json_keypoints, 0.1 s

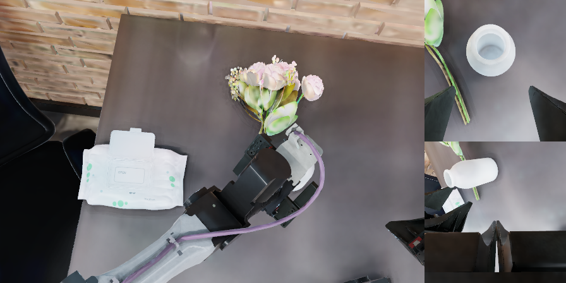R 118 -339 171, 72 18 -67, -54 -46 -71, 0. L 244 -179 115, 37 -67 -64, -86 -50 3, 87. Camera 49 -11 1056, 30 -6 -95, -20 -98 0
{"right": {"points": [31.5, -360.3, 251.2, 123.8, -334.3, 178.4, 113.1, -343.5, 164.3]}, "left": {"points": [200.2, -98.1, 192.0, 198.1, -205.5, 116.6, 290.2, -151.9, 113.0]}}

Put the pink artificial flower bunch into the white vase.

{"right": {"points": [31.6, -360.2, 251.2, 123.9, -334.0, 178.5, 113.2, -343.2, 164.3]}, "left": {"points": [235.2, -78.6, 198.2, 236.2, -185.6, 123.8, 312.2, -121.9, 102.3]}}
